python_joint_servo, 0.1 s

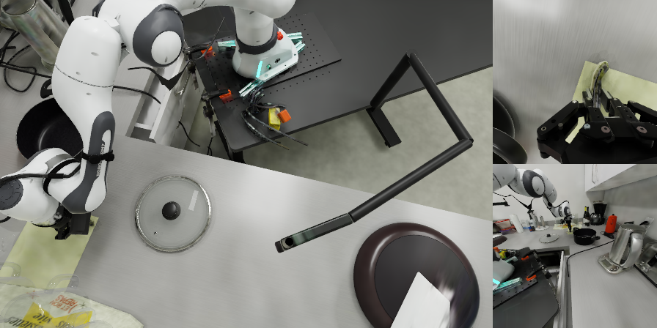R joints 15 65 12 -65 -19 132 55, 301 -715 33, -2 -8 -100, 93 -37 1, 21. Camera 639 -290 1005, -30 13 -95, 38 92 0
arm.servo_j([0.268, 1.139, 0.208, -1.132, -0.332, 2.303, 0.953])
arm.gripper.move(0.021)

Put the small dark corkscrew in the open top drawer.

arm.servo_j([0.215, 0.922, 0.268, -1.373, -0.299, 2.263, 0.905])
arm.gripper.move(0.000)
